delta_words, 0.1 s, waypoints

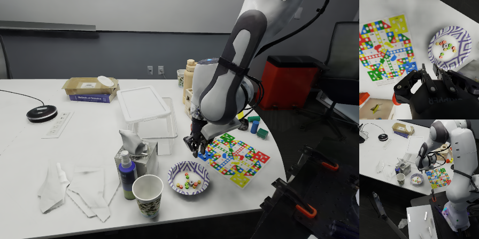R 92 512 540, 1 100 -3, -85 -1 -53, 30. Camera 590, 2 56 83, 100 -4 0

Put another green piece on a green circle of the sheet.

R left 39 down 18 near 60 tipaway 2 cw 14
